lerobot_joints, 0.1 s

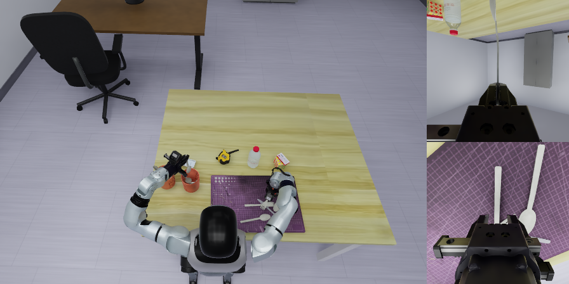R joints -85 -49 124 53 3 -60 43, 314 -241 47, -2 0 -100, -47 -88 1, 29. L joints -50 78 -6 -14 -98 59 1, 336 166 310, 80 -50 -31, 53 85 0, 1. Camera -184 20 1184, 57 4 -82, 9 -100 1
{"right_j1.pos": -84.7, "right_j2.pos": -49.2, "right_j3.pos": 124.2, "right_j4.pos": 53.2, "right_j5.pos": 3.0, "right_j6.pos": -60.2, "right_j7.pos": 42.9, "right_grip.pos": 36, "left_j1.pos": -50.0, "left_j2.pos": 77.6, "left_j3.pos": -6.3, "left_j4.pos": -14.0, "left_j5.pos": -98.5, "left_j6.pos": 59.2, "left_j7.pos": 1.4, "left_grip.pos": 2}

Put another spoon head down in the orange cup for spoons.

{"right_j1.pos": -84.7, "right_j2.pos": -49.2, "right_j3.pos": 124.2, "right_j4.pos": 53.2, "right_j5.pos": 3.0, "right_j6.pos": -60.2, "right_j7.pos": 42.9, "right_grip.pos": 38, "left_j1.pos": -49.9, "left_j2.pos": 77.5, "left_j3.pos": -6.5, "left_j4.pos": -13.6, "left_j5.pos": -98.0, "left_j6.pos": 59.3, "left_j7.pos": 0.9, "left_grip.pos": 0}
